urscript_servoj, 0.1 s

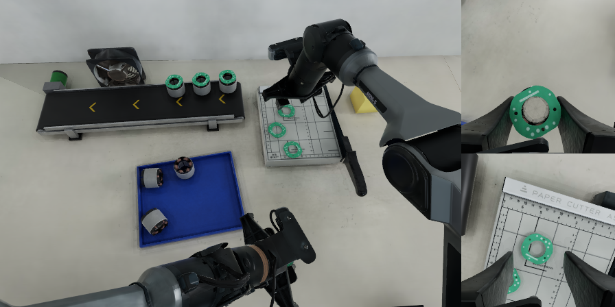R joints 16 136 -119 2 65 -1, 508 -150 45, 19 6 -98, 29 -96 0, 53. L joints -69 106 -52 0 7 1, 157 -90 36, 20 -51 -84, -93 -37 1, 43. Camera 89 9 589, 46 -2 -89, -4 -100 0
servoj([0.2825, 2.3767, -2.0787, 0.0347, 1.1328, -0.0212]) # right
rq_move(120) # right
servoj([-1.2014, 1.8517, -0.9113, -0.0060, 0.1275, 0.0148]) # left
rq_move(145) # left

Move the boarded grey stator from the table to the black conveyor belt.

rq_move(119) # right
servoj([-1.2024, 1.8320, -0.9158, 0.0274, 0.1238, -0.0162]) # left
rq_move(161) # left
